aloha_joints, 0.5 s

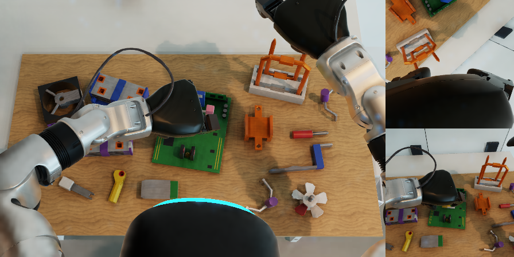R joints -59 -51 44 14 -33 -7 3, 423 -89 249, 38 25 -89, 47 78 42, 50, tips -32 53 137, -33 111 128, -56 40 57. L joints -56 46 -73 14 43 -20 9, 314 49 82, 16 -1 -99, 19 -98 4, 43, tips 5 58 133, 6 108 136, 43 42 57. Camera 0 0 859, 38 4 -92, 9 -100 -1
[-0.975, 0.803, -1.270, 0.250, 0.759, -0.356, 0.151, 0.45, 0.005, 0.058, 0.133, 0.006, 0.108, 0.136, 0.043, 0.042, 0.057, -1.031, -0.881, 0.765, 0.245, -0.577, -0.115, 0.053, 0.53, -0.032, 0.053, 0.137, -0.033, 0.111, 0.128, -0.056, 0.040, 0.057]

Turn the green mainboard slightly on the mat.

[-1.107, 0.639, -1.372, 0.622, 0.811, -0.767, 0.340, 0.52, 0.005, 0.058, 0.133, 0.006, 0.108, 0.136, 0.043, 0.042, 0.057, -1.031, -0.881, 0.765, 0.245, -0.577, -0.115, 0.053, 0.59, -0.032, 0.053, 0.137, -0.033, 0.111, 0.128, -0.056, 0.040, 0.057]
